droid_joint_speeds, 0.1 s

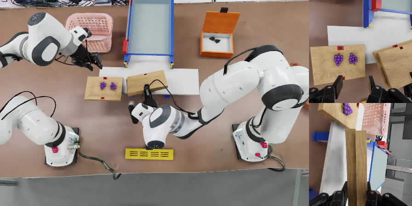R joints 62 16 33 -124 -79 105 41, 187 36 243, 89 10 -44, 43 13 90, 33. L joints -45 -47 9 -157 -11 122 -28, 264 278 336, -2 -34 -94, -5 -94 34, 51. Camera -304 -4 1267, 38 1 -93, -2 -100 -1

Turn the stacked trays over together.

[0.42, 0.71, -0.23, 0.32, -0.34, -0.80, 0.50, 1.00, 0.00, 0.00, 0.00, 0.00, 0.00, 0.00, 0.00, 0.42]
